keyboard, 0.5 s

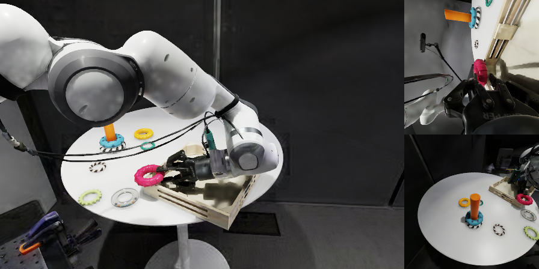R -127 458 587, -97 25 8, 25 97 -2, 40. Camera 528, 0 48 88, 100 1 0

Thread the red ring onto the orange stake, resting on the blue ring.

> x40
